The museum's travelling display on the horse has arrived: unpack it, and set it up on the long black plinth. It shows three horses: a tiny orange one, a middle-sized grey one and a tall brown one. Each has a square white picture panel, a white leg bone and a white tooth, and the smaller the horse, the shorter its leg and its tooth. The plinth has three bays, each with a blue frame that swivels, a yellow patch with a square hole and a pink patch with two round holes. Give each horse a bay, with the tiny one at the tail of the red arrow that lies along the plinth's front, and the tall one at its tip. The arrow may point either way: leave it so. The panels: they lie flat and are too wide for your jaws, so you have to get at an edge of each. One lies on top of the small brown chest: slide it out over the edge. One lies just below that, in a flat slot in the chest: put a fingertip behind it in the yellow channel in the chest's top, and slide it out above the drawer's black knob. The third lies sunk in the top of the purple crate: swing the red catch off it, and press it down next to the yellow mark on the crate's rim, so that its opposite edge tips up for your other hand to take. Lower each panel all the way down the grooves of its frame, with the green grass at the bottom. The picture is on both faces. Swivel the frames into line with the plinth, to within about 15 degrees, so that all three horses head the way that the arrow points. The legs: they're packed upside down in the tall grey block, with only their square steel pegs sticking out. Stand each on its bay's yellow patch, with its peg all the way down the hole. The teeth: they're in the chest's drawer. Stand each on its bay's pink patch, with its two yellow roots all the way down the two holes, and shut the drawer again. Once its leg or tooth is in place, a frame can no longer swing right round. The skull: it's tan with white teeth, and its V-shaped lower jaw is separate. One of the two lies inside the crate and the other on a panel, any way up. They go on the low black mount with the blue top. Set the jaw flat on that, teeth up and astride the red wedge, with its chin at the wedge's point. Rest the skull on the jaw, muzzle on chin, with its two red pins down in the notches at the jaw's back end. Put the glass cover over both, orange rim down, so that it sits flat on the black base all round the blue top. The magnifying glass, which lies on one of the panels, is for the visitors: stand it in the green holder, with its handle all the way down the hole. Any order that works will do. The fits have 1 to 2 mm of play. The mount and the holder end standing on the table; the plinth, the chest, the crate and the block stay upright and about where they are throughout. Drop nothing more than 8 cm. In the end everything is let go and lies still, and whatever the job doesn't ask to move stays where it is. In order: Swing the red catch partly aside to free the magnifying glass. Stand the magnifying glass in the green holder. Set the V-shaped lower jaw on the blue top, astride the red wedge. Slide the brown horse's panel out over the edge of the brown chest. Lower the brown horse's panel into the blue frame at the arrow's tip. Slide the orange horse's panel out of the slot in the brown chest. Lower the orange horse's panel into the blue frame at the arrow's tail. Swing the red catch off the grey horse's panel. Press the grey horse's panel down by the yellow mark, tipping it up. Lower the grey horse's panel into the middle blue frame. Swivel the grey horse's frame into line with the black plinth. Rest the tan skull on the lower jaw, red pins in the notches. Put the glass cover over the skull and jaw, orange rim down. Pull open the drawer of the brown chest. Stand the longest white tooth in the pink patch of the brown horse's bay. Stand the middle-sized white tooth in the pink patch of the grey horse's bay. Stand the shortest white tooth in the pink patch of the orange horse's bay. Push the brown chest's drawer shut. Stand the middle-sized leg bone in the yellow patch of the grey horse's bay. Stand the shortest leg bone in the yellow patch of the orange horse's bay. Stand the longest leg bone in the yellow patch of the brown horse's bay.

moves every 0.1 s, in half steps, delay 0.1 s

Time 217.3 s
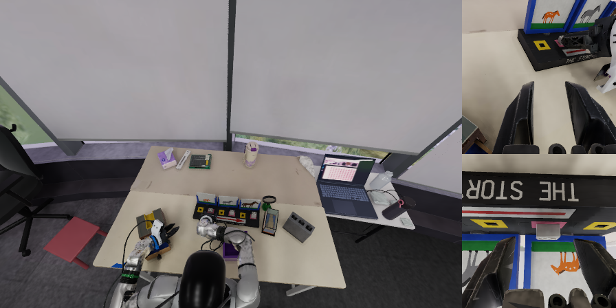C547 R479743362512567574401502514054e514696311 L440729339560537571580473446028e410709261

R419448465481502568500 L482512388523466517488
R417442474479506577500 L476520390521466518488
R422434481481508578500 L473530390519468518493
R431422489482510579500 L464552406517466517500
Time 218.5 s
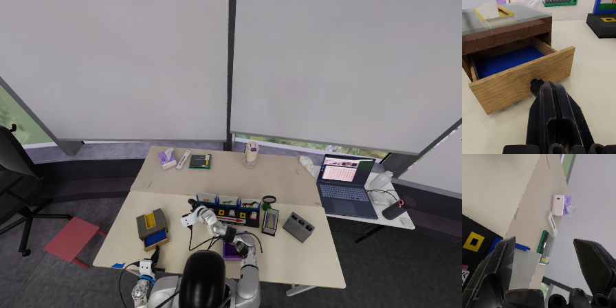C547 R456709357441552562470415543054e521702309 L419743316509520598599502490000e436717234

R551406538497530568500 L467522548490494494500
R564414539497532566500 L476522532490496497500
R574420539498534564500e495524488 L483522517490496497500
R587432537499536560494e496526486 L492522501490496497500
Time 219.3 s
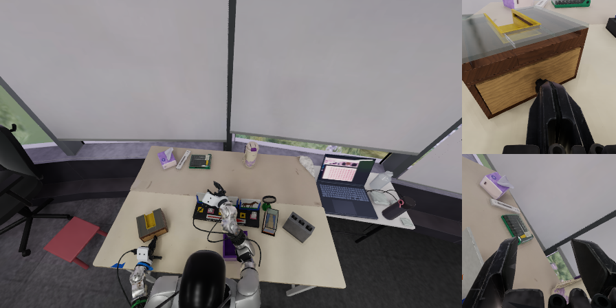C547 R483687372452513587556428542049e523711304 L412744327507522597600501492000e429720243

R616478515501540545500 L527480460
R617488508501540543500 L519484477
R616494502500538540500 L510494488
R617502495500538537494 L508502494
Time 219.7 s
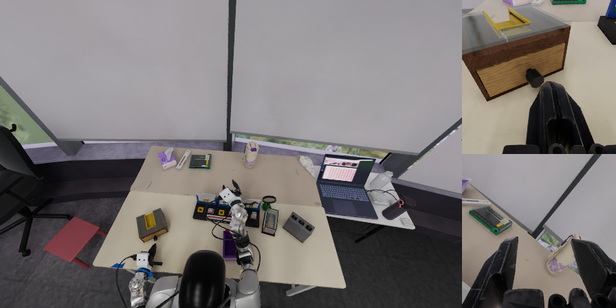C547 R505686376474505596582448525049e523715301 L414741321507523597600500493000e432717237

R617508489499538536494 L506504492
R616514481500540534500 L506506492
R614518477500540531500 L505508491
R611524468499540528500 L505506494
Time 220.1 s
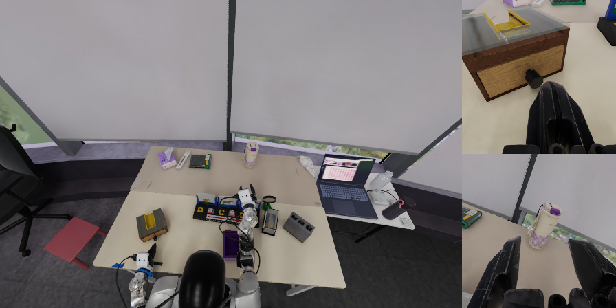C547 R527691374498505600594467503044e524718298 L414741321507523597600500493000e432717237

R611526463499540526500 L505504497
R607532455501540524500 L504502498
R604534452499540523500
R600536444500540521495
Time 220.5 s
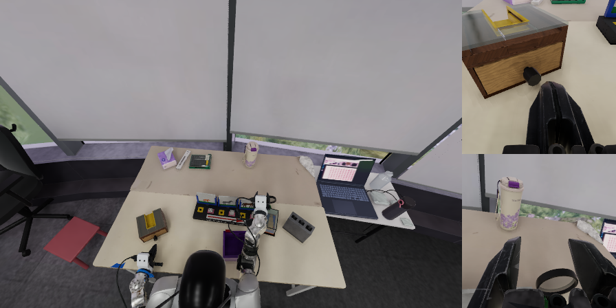C547 R546697369520509597596481482044e524721295 L415741320507524597600499493000e432717236

R597538441499540520495
R591542433497538519500
R588542431497538516500
R583542424497538516500
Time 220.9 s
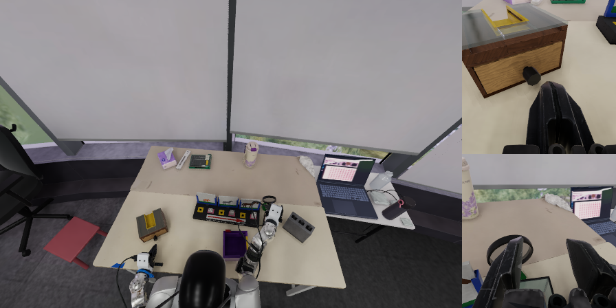C547 R567708356546518587589494454039e524724291 L415741320507524597600499493000e432717236

R579542423498538514500
R560532436498530512500
R544522451499524507500
R519504477502512501500
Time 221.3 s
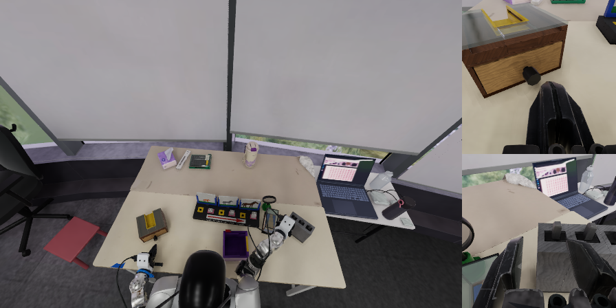C547 R580716344561526575577500437039e524726288 L415741320507524597600499493000e432717236

R505494494
R493488505
R492488506503496497500
R491486508503496497500
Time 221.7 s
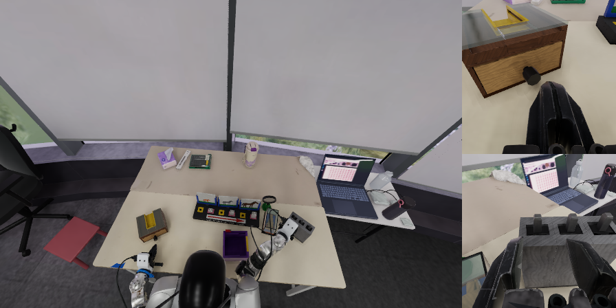C547 R584718340566528570573501431039e524727288 L415741320507524597600499493000e432717236

R491488508503496497500
R491488508503496497500
R495490506
R496494505
hold
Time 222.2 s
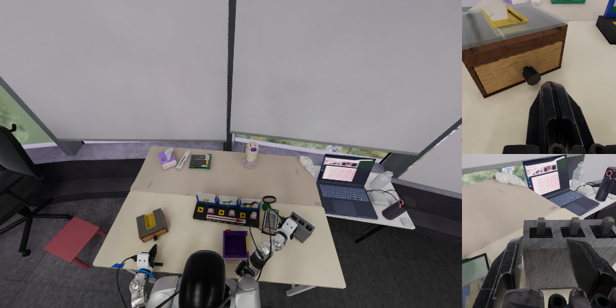C547 R583717341565526571573500432039e524727288 L415741320507524597600499493000e432717236

hold
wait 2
R513506516
R528512532
R539518538
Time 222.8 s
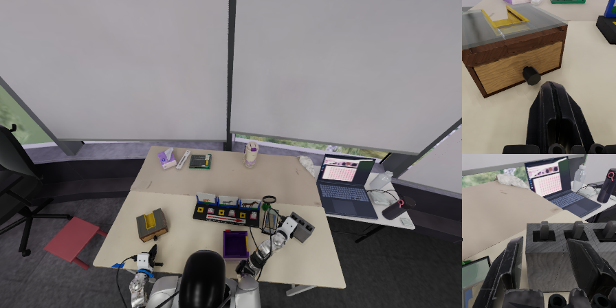C547 R583717342565526572574501433039e524726288 L415741320507524597600499493000e432717236

R538520535
R523514522
R511508509
R504504501500500500461
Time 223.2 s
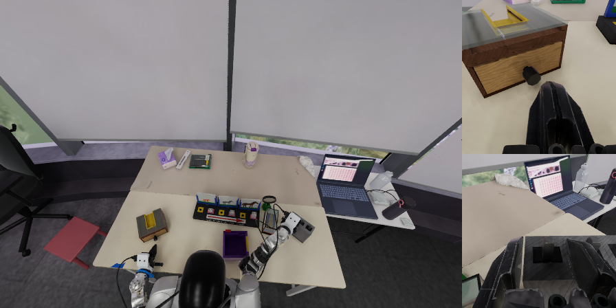C547 R589719349565526572574501433039e527724291 L415741320507524597600499493000e432717236

R504500498501500498461
R504500498500500500475
R501502498500500500492
R501502498500500500492
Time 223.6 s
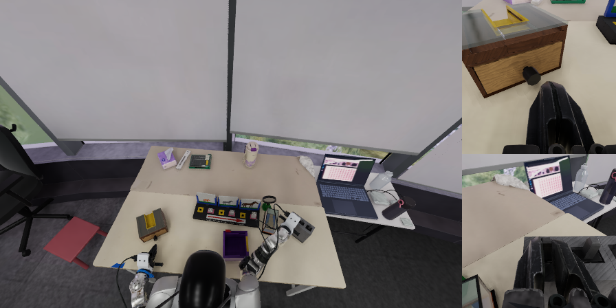C547 R589719349565526572574501433009e527724291 L415741320507524597600499493000e432717236

R501502498500500500492
R501480498
R501458498
R498432499
R498420499
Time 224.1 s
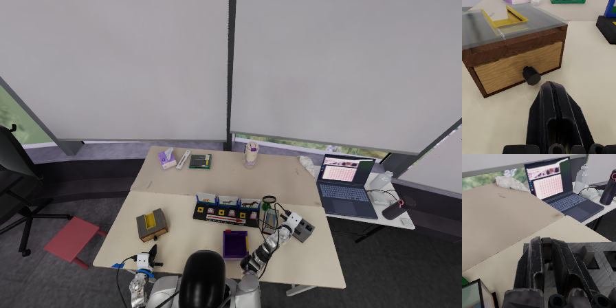C547 R590715349564526572574501433009e530722293 L415741320507524597600499493000e432717236

R497418497
R497422497
R496434499
R496444499
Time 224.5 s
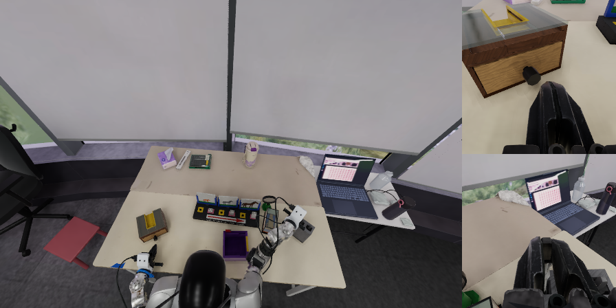C547 R590701348565525572574501433008e535716298 L415741320507524597600499493000e432717236

R496470499
R497492500
R499504502
hold
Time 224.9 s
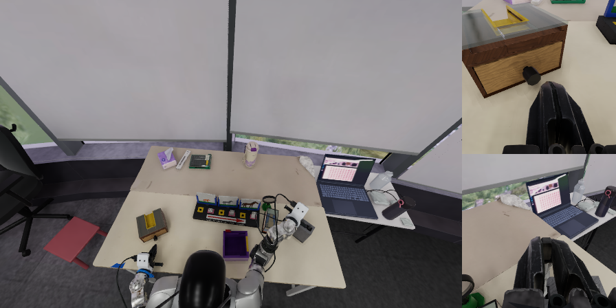C547 R589694348564525572575501433008e539711300 L415741320507524597600499493000e432717236

hold
hold
hold
R486490514503490497492 L519488506506506502500
R471482525502480494492 L541478511510512503500
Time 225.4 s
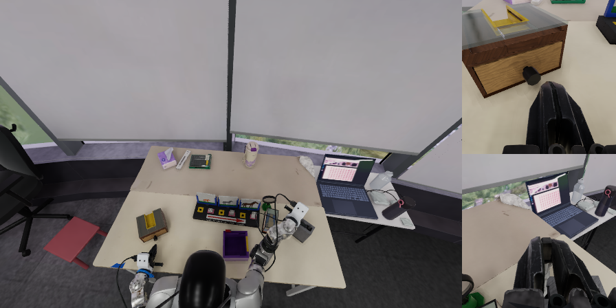C547 R589694349564526572575501434009e539711300 L415741320507524597600499493000e432717236

R447468547506462487492 L574458518519524506500
R428458562509450484492 L596444524523530507500
R415460566510442482492 L609434527528534508514
R407466563510438485492 L614428529528534508506
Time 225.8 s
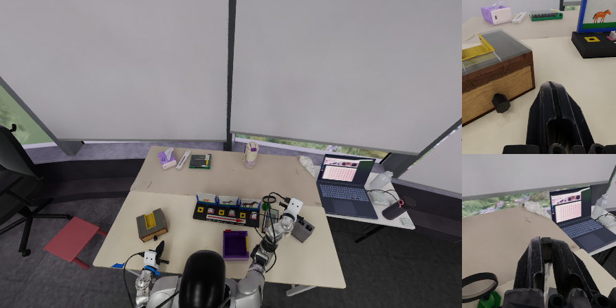C547 R580689357548519586587497452009e539710300 L428734324519514597598503480002e434717236

R396474554510438488492 L614426529529534509507
R390484543509438492492 L614428526531534510500
R385492531508438497492 L613432525531534510513
R380496521510438501492 L614434523532534512510
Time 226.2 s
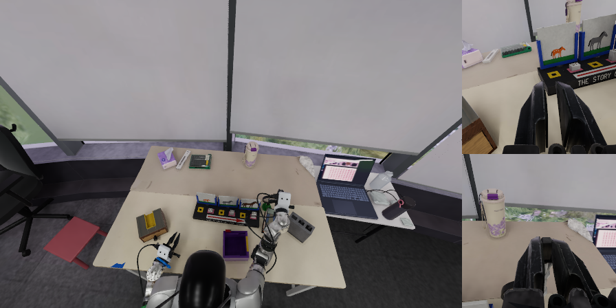C547 R563685366514512598599492487009e539710300 L447721329538499592591515462013e434720240

R380500505510438506492 L615438522532534512514
R380504495511438509492 L615442522534534513510
R384504482510440513492 L615450522535534511513
R386506474511442518492 L617458520536534513509
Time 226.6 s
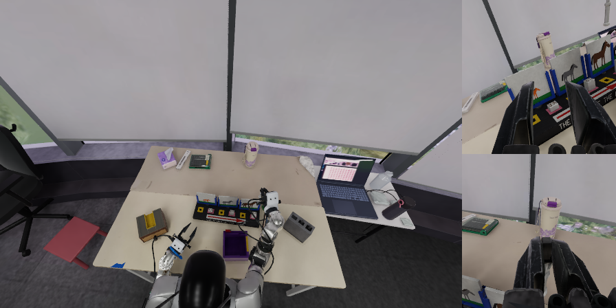C547 R541686367476507597597496524009e537713299 L466710333556484581581531450031e433726251

R392506460510442525492 L617474520536534513500
R400504451509444529492 L618482522539534512500
R410502442510446535492 L596494516533528510500
R417504434509446539492 L577500511525522508500
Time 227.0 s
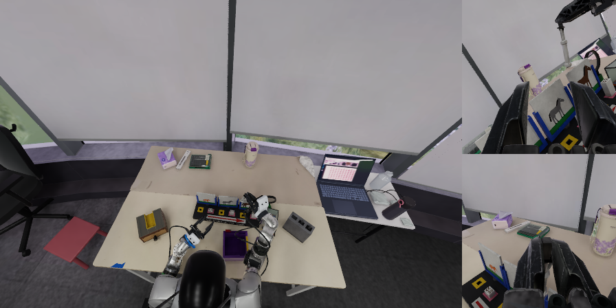C547 R523687362447499585585505553009e532718297 L483704338571473565569547445037e435730266

R432504429507448548492 L546500502515514505500
R444502426504452554492 L525496498507508501500
R465502439504462548492 L512492495
R479500451503472539492 L511490496
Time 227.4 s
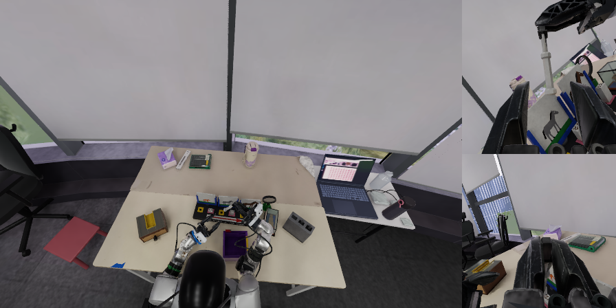C547 R509689349426476563557526578009e523724292 L492706339577470556562555444037e437731273

R491498471502484523492 L510490498
R497498485501492511492 L510490498
R499498492 L507492498
R500498494 L504496498
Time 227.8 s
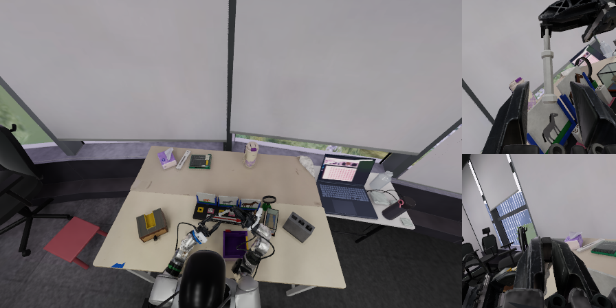C547 R507689345424466556546532582009e520726290 L493705339577470556562556444037e438731273

R498500496 L501496498
R498500496
hold
hold
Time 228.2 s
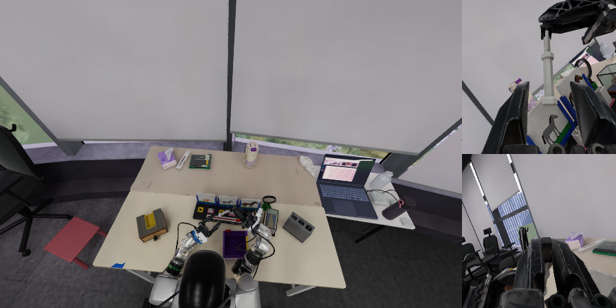C547 R507689344424466555546533583009e520726290 L493705339578469555562556444037e438731274

hold
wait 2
L520492514498500499492
L539486528498500499492
L547488535
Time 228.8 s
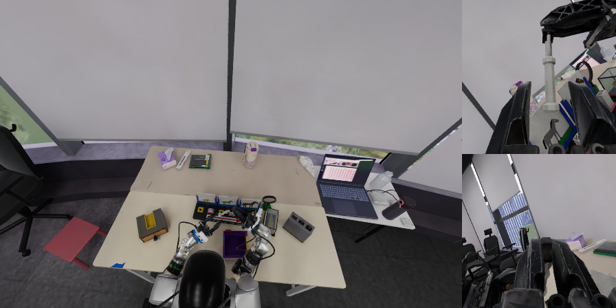C547 R507689344424465555545533583009e520726290 L495702340577467554562555444032e439731275

L544496535
L526502522
L512508510
L502508504497498503470
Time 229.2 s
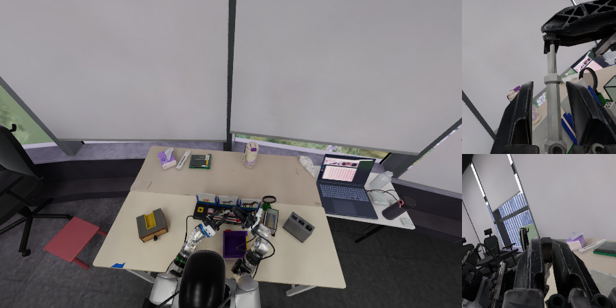C547 R507689344424465555545533583009e520726290 L502700344577467554562555444030e444730282

L500506503499498502470
L500504503499498502486
L500502503500498500491
L500502503500500500491
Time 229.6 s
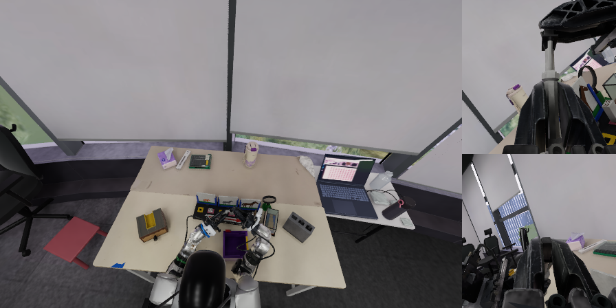C547 R507689344424465555545532583009e520726290 L502701345578468555562555444010e444730282

L499504502500500500491
hold
hold
hold
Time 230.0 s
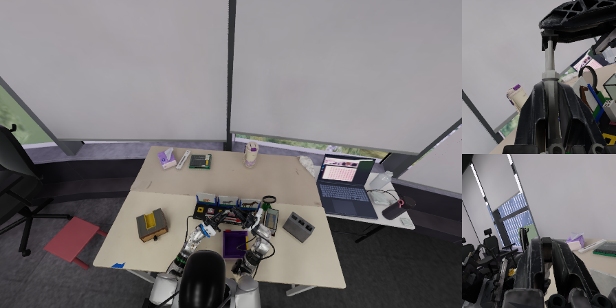C547 R507689344424465555545533583009e520726290 L502701345577468555562555444010e444730282

hold
R500500500500500500515
R500498500500500500515
R500498500500500500511
L501496498
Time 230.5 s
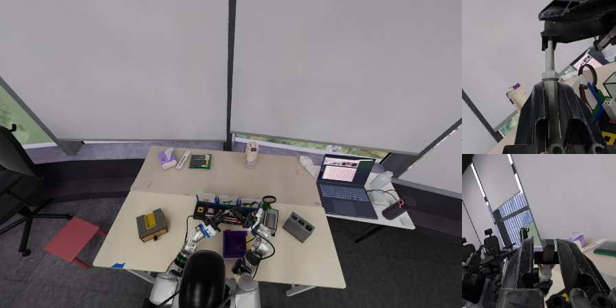C547 R507689344424465555545533583020e520726290 L502701345577469555562555444010e444730282

hold
hold
hold
R522510487
R540518471
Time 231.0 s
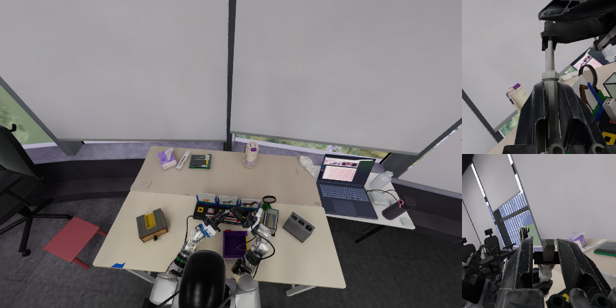C547 R507689344424465555545533583022e520726290 L502701345577469555562555444010e444730282

R551524462
R551522459
R540516481502504491500e546510468 L499506504505502515491
R527510502503510481500e546502476 L498510509512502532491
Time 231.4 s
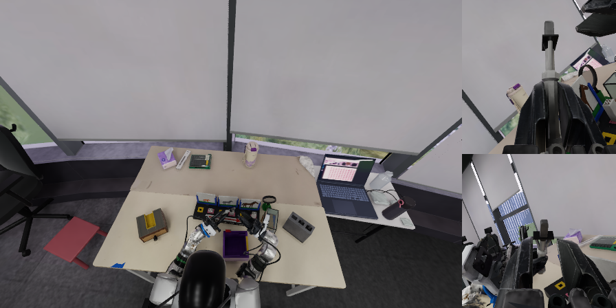C547 R516693338424467556546532582022e526728285 L502701345578469555561556444010e443730283

R519510521504516467500 L496520517523504556491
R521514531505522454500 L496526523528506571491
R529534537503526447500 L494532529532506580491
R531550537502526449500 L494538529531506581491
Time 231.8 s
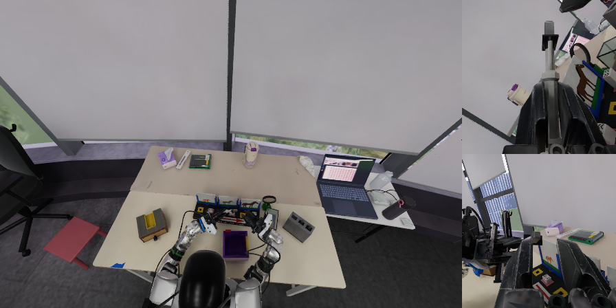C547 R520695341424482563560518578022e533727283 L502704347587491548535581453011e436725290

R525550529502520460500 L491540529529506583491
R522542521502516470500 L488540532529504583491
R514524512501510483500e513500485 L487540534531504584490
R510512506499506492500e513500488 L484540534532504583491
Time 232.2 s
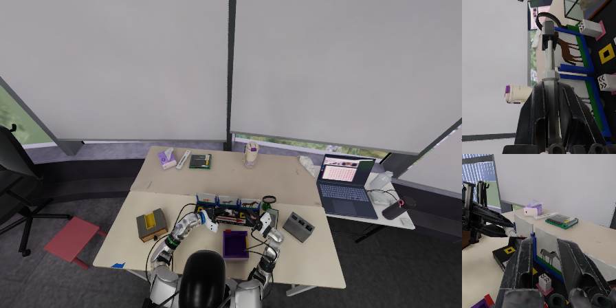C547 R523702346429498570570502572022e537727281 L501711352585527545486595471011e431715301

R507504501 L481540534532504583490
R506502500 L481538534532504585490
R508504499 L480536538532504585490
R508504499 L478536539532502585490
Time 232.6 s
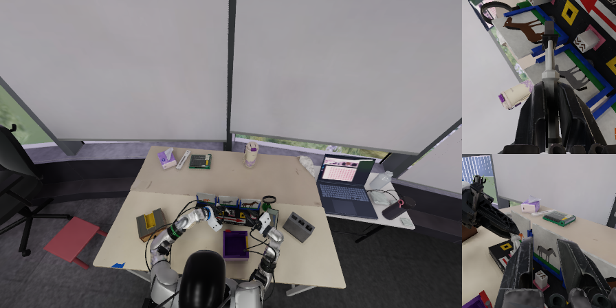C547 R523703347429499570570500571022e538727280 L500717356566557549438578492011e432705309

R506502500 L475536539534502584490e539462531
R506500500 L476532540535502585490
R504500501 L475528542535502582490
L474524543535502582490
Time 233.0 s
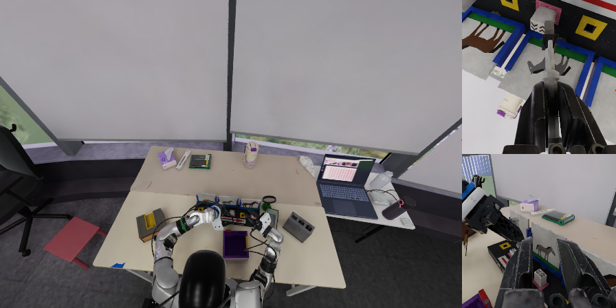C547 R524703347430499571571501570022e538727280 L497724361535572560407537509011e440698315

L476532535525500560490
L479536527517498538490
L485520521510496516490
L489502517508496506490
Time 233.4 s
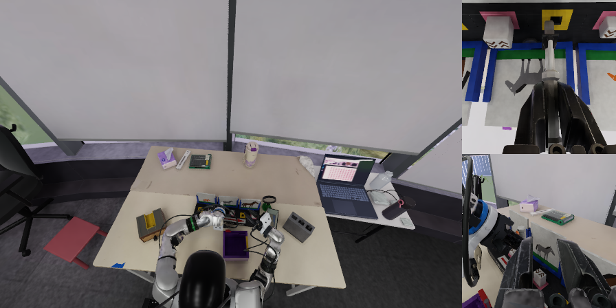C547 R524703347430499571571501570022e538727280 L495730364512572569401502515011e446695317

L493492515504496501491
L495490512
L495488512503494497491
L495488512503496497491
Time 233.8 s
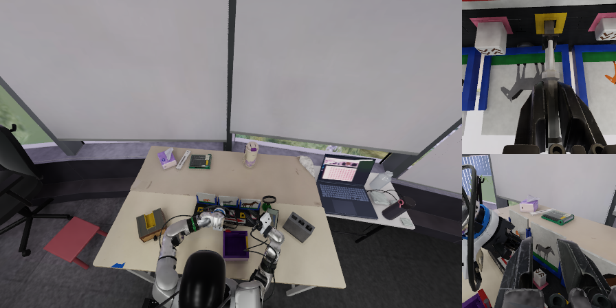C547 R524704347430499571571501570022e538727280 L494732365510571570401499515011e447696317

L497488510
L499490507
L499492504
L499496504
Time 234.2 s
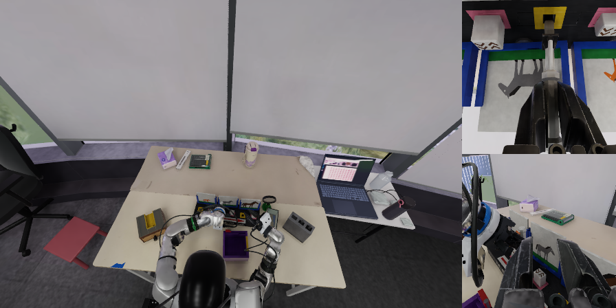C547 R524704347430499571571501570022e538727280 L494731366510571570401500514011e447696317

hold
hold
hold
hold
